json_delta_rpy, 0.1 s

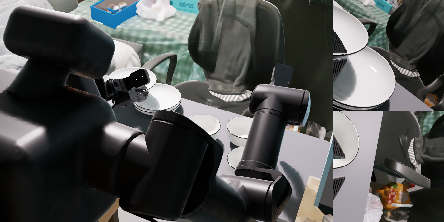R 693 -212 112, 65 29 -70, 29 -95 -12, 27. L 659 216 105, 87 7 -49, -36 -59 -72, 9. Camera -361 -437 883, 71 39 -58, 48 -88 0

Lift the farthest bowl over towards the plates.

{"right": {"position": {"x": 2.6, "y": 2.0, "z": -5.7}, "rotation": {"roll": 0.0, "pitch": -0.2, "yaw": -0.1}, "grip": 0.24}, "left": {"position": {"x": 2.1, "y": -4.3, "z": 0.1}, "rotation": {"roll": 0.1, "pitch": -0.1, "yaw": 0.1}, "grip": 0.00}}
